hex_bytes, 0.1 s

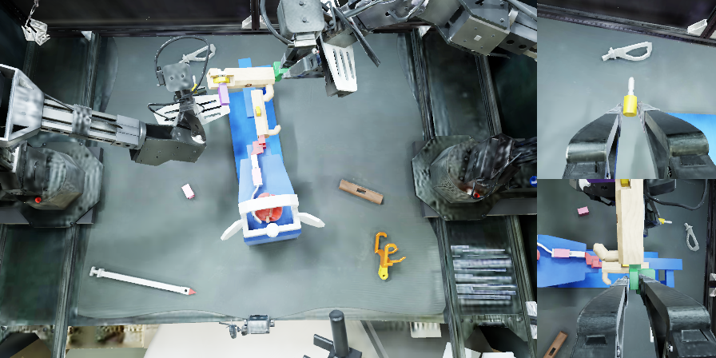R 32 487 305, -65 76 1, -19 -17 97, 8. L -165 712 391, -13 53 84, 97 -10 21, 12. Camera 812, 1 97 25, 100 -1 0

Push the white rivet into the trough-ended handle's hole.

7F782E7EA7C980B884FFF85786C6ED78F82E79CFFF
